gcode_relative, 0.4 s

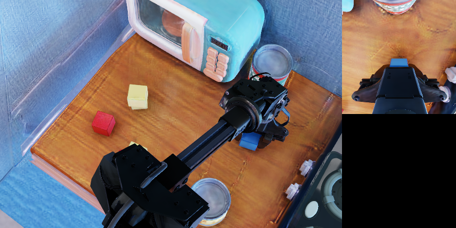R 422 -29 34, 0 1 -100, 30 -95 -1, 29. Camera 105 -104 781, 32 25 -91, 61 -79 0

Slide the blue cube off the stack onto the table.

G91 G1 X2.4 Y1.1 Z-8.0 A0.5 B0.1 C0.5 S16.6
